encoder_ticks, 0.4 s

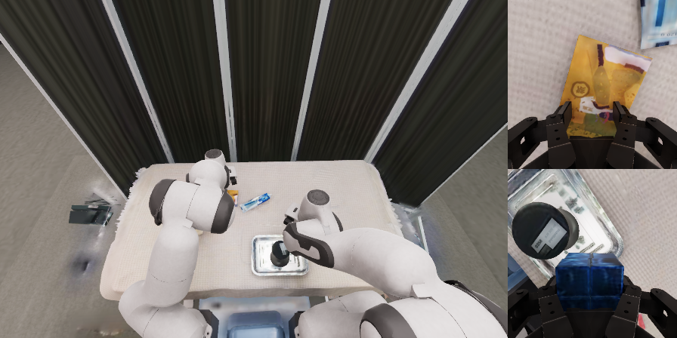R joints 16 -25 -9 -170 -6 145 -88, 313 -200 148, 0 0 -100, 83 -56 0, 58. L joints -31 34 23 -115 -24 146 37, 596 171 42, 1 -1 -100, -96 -29 -1, 50. Camera -84 -8 1099, 63 1 -78, 1 -100 0
2233,1762,1943,113,1979,3696,1046,58,1698,2440,2312,738,1775,3704,2469,50

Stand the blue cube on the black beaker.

2341,1706,1987,86,1998,3668,1027,18,1706,2460,2317,772,1784,3681,2467,50
